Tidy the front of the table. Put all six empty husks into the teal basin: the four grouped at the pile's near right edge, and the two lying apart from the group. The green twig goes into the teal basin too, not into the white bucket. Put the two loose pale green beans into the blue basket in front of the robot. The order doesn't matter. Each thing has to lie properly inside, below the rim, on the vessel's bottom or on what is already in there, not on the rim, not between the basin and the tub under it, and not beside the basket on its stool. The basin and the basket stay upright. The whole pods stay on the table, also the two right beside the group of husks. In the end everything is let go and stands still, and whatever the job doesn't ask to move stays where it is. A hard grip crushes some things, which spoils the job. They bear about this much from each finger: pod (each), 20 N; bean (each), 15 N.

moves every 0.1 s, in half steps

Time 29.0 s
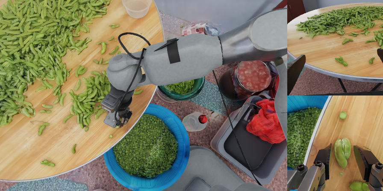C577 R476692260485592463411504545035e573594303 L422654195450529582585498552100e531663085

R499516499
R499508501500500500495
R499504501500500500495
R499502501500500500492
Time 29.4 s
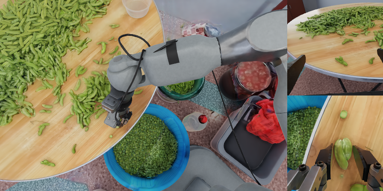C577 R476693260486592463411504545031e573595303 L422654195450529582585498552100e531663085

R499502501500500500492
R499502501500500500492
R500502500501500499492
R500502500501500499495
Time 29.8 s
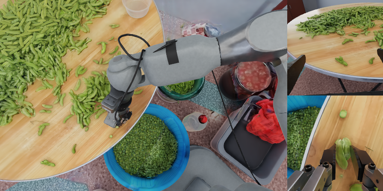C577 R476694260486592463411504545023e573594303 L422654195450529582585498552100e531663085

hold
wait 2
R500488503500500500506
R503476506
R503448511
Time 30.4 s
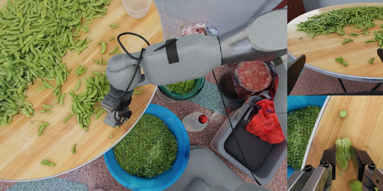C577 R477691262487592464411504545023e573593303 L422654195450529582585498552100e531663085

R506426514
R500442506
R497476500
R503496494
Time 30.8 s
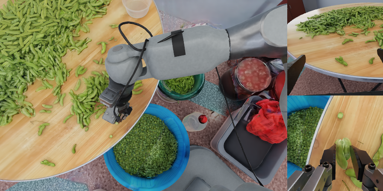C577 R477684263486592465411504545023e575589303 L422654195450529582585498552100e531663085

R503496494
R503496494
R501496496
R500496497
hold
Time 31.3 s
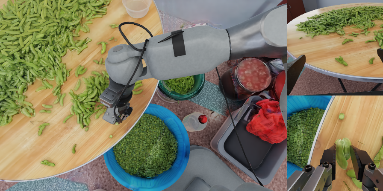C577 R477683263486592464411504545023e576589303 L422654195450529582585498552100e531663085

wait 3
R518496516
R534492531500502500500
R558490555501506501500
R573492566503506500500
